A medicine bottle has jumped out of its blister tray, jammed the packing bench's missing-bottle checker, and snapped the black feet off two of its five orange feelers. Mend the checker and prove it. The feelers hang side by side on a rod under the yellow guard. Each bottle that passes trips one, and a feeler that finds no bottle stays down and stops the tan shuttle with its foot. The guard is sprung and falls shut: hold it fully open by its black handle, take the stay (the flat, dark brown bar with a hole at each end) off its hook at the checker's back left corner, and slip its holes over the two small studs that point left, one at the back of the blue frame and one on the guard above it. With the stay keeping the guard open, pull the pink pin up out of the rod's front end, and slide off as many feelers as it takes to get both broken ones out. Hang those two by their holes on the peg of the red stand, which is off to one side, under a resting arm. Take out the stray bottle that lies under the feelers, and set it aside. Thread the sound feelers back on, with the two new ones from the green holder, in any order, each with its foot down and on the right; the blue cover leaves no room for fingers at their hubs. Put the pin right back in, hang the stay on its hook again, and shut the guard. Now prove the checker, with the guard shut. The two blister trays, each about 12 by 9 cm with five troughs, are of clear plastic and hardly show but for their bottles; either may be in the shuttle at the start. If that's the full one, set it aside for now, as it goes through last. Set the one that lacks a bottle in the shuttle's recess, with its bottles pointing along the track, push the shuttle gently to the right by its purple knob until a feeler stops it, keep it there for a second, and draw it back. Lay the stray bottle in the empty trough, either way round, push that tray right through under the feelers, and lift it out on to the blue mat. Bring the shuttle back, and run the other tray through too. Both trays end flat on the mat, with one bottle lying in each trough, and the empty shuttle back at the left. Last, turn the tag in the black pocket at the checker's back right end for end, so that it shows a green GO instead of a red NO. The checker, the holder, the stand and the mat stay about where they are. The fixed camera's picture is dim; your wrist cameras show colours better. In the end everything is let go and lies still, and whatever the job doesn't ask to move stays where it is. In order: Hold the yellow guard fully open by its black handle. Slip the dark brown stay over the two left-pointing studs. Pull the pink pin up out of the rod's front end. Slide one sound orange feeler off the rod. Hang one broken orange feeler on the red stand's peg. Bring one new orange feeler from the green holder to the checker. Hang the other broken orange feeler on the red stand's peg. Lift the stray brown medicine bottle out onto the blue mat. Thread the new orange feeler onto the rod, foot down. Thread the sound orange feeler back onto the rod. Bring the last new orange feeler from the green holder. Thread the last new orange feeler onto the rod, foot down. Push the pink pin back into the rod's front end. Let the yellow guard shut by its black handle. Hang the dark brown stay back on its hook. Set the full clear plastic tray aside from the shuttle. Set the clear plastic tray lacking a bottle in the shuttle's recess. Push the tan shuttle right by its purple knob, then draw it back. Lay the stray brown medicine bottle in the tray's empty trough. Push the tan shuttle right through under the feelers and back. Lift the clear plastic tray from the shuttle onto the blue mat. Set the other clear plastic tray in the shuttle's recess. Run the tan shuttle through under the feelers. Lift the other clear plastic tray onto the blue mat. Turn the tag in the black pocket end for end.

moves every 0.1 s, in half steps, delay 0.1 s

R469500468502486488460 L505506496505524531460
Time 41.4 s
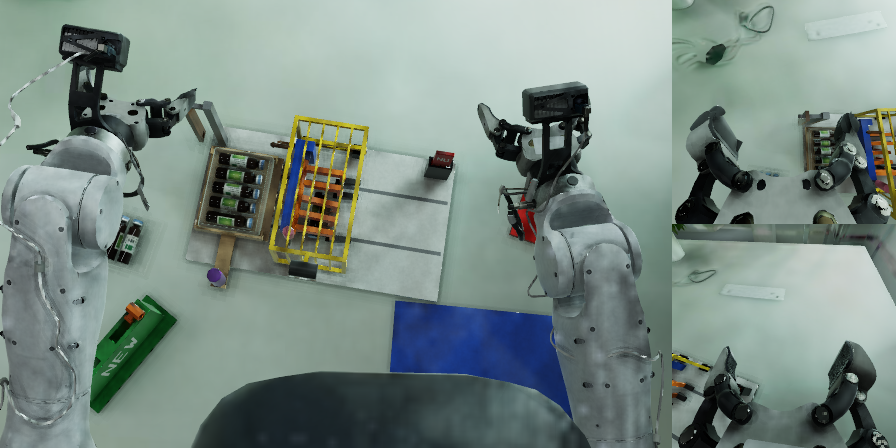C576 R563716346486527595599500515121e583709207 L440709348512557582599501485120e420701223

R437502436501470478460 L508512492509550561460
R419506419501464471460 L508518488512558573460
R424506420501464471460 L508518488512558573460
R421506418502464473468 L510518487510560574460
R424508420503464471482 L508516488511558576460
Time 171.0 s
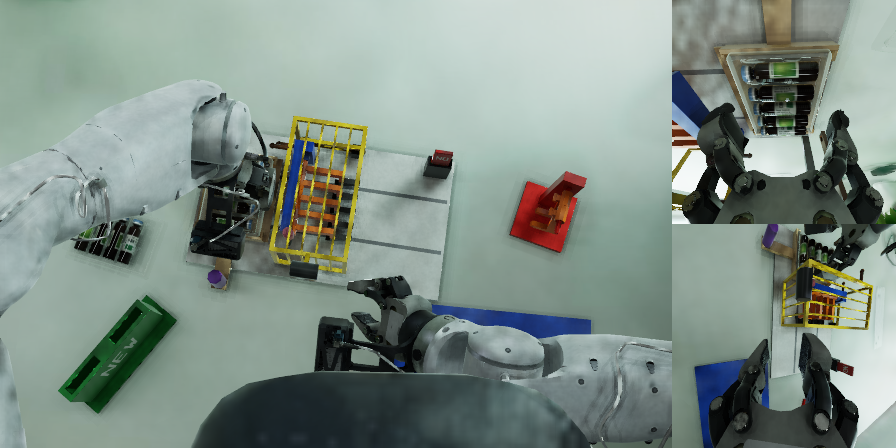C576 R511728278450576540509458590039e618660244 L463754323500600500401500516103e426639274

R586548472468508470500 L502520499
R587550475468510470500e514498481 L501510497
R588552473467510469500e509504485
R586552472467510469500
R585552470468508470500
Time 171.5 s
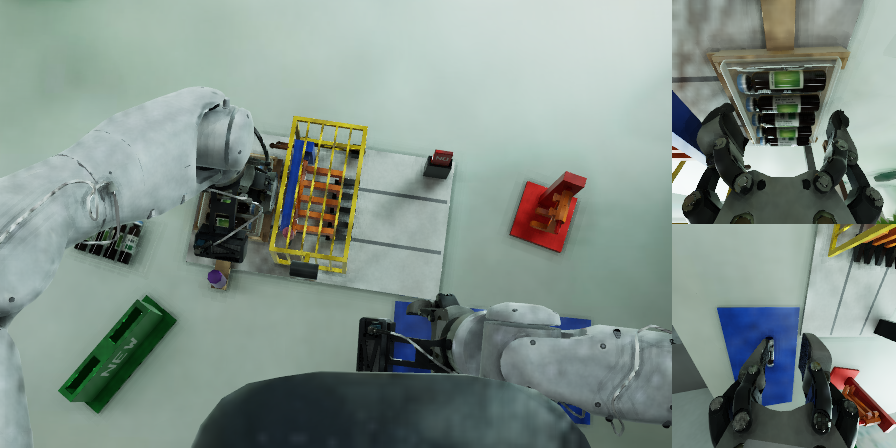C576 R531740269473595518507483598039e621658241 L463756323500600500401500516103e427641274

R585552470466508471500
R552532484479506483500
R518510501495502493500
hold
hold
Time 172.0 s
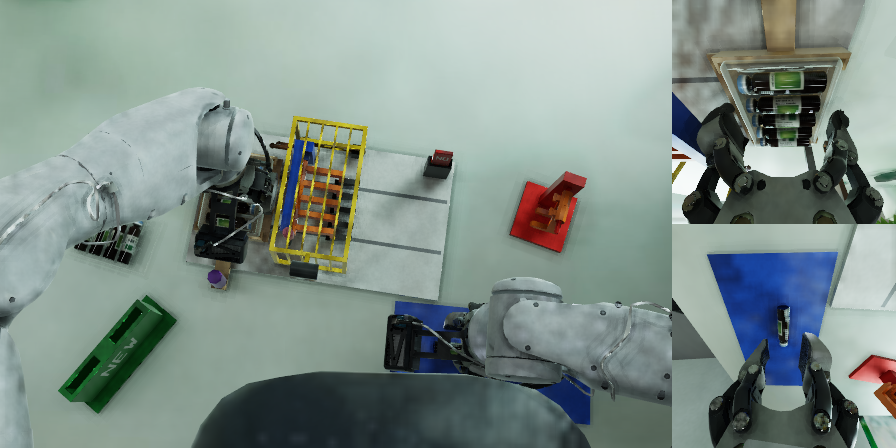C576 R544748265489599501510500599039e620658241 L463756323500600500401500516103e427642274

hold
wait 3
L500500500501500502474
L500500500501500502474
L500498500500500500483
L500498500500500500484
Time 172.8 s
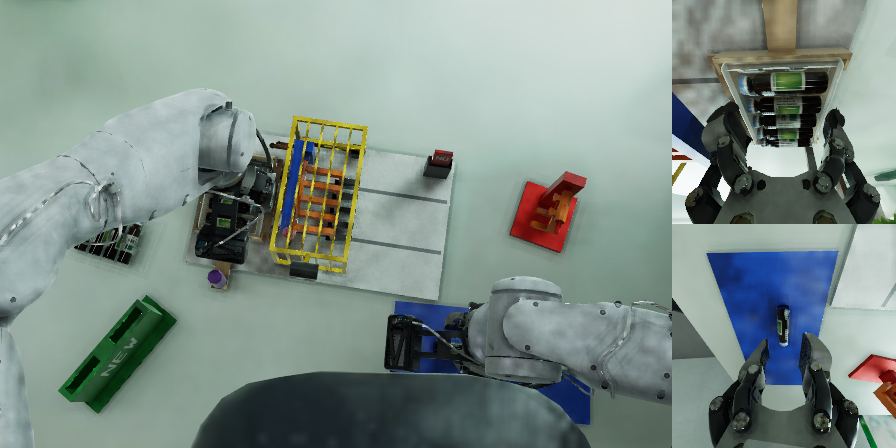C576 R544748265489599501510500600039e620658242 L464756323499600500401499516095e427641274

L500500500500500500484
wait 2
L498486501
L498472501
L490454498
L484446494
L479444466502504499490
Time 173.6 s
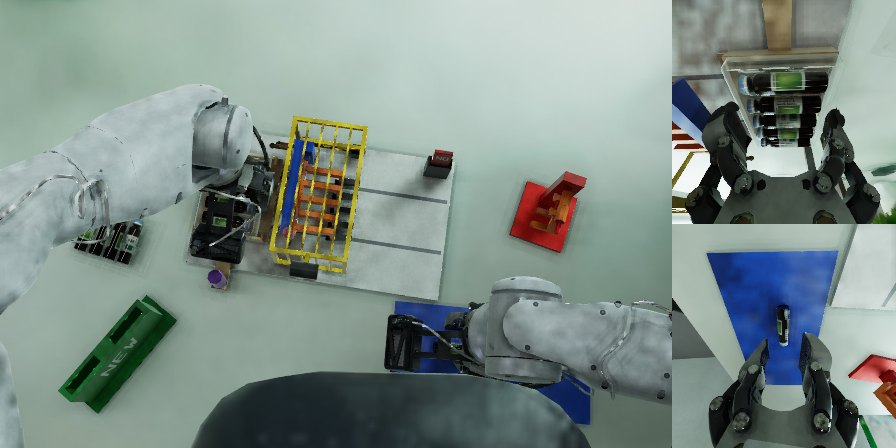C576 R544748265489599501510500600039e620658242 L462751322499600500401499517095e424637273

L478448438500508500490
L478454418498512501490
L481456415500514500490
L481458410500514500490
L481458410500514500490
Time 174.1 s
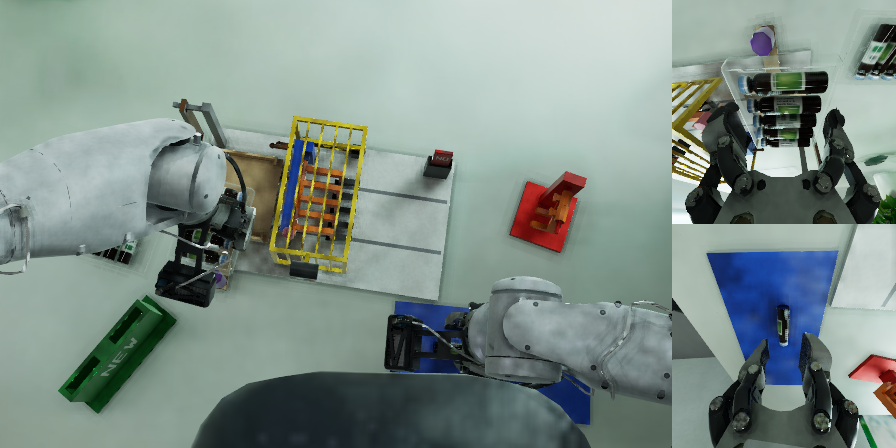C576 R544748265489599501510500600039e620658242 L457738302499600500404499527095e409623267

L481460410500514500490
L482464408500516500490
L493478403500516500490
L502492399500516500490
L520524404499514498490
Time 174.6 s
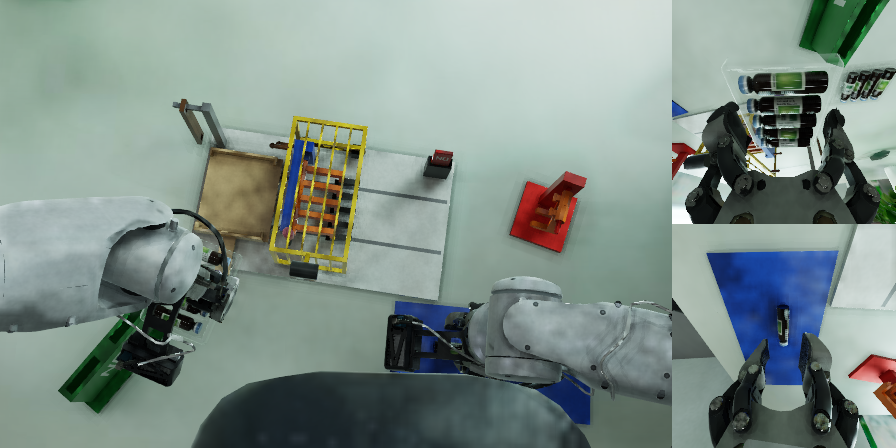C576 R544748265489599501510500600039e620658242 L454732278499600501408498540095e401618260

L533548414499512498490
L535566429498510501490
L532570443496510502490
L519572468497506499490
L506570489
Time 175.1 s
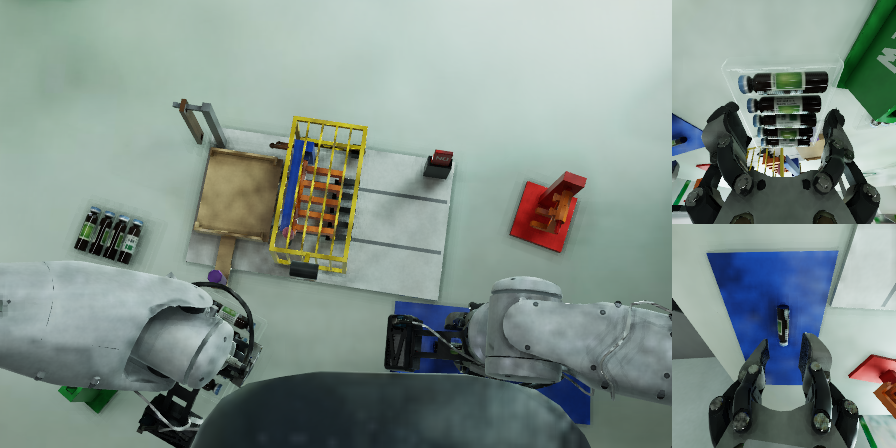C576 R544748265489599501510500600039e620658242 L461747263500600501412499548095e404627265

L498542496e521522513
L498514496e515502509
hold
L500498504
hold
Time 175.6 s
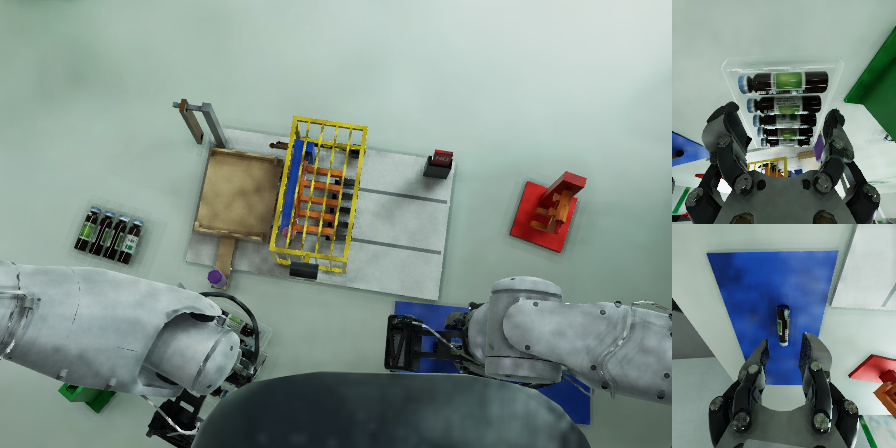C576 R544748265489599501510500600039e620658242 L461753263500600501412499548095e407631267

hold
hold
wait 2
L500522500
L500544500
L498544496
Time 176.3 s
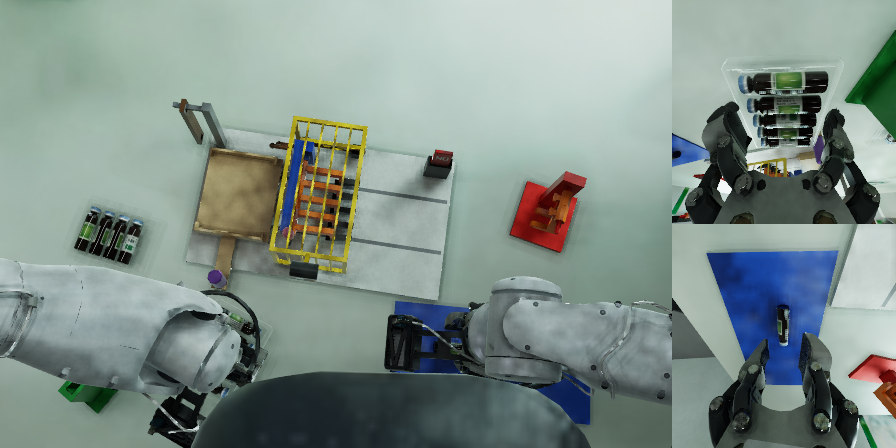C576 R544748265489599501510500600039e620658242 L461755263500600501412499548095e408632267

L498532496
L499518498e514506507
L499508498e511498506
hold
hold
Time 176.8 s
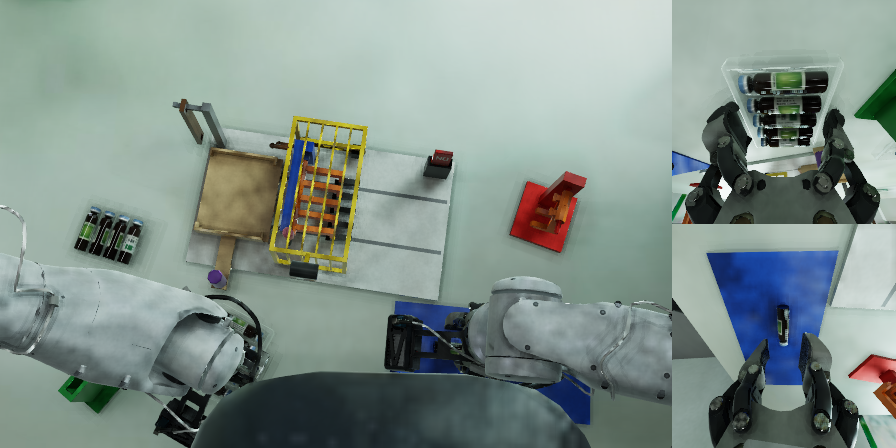C576 R544748265489599501510500600039e620658242 L461761263500600501412499548095e411636269

hold
L501500502500500500522
L500500500500500500522
L500500500500500500516
hold
